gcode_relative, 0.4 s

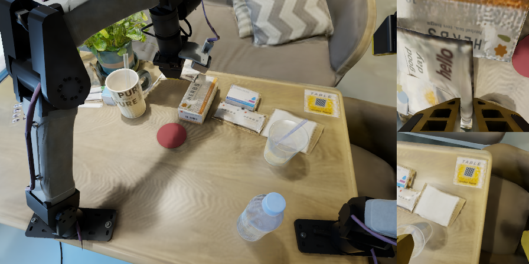R 268 -352 300, 45 1 -89, -1 -100 -2, 94. L 374 92 135, 7 -4 -100, -99 13 -8, 8. Camera -82 0 551, 54 4 -84, 5 -100 -2

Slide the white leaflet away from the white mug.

T2 G91 G1 X-40.9 Y-25.5 Z0.2 A0.1 B0.4 C-0.3 S0.0
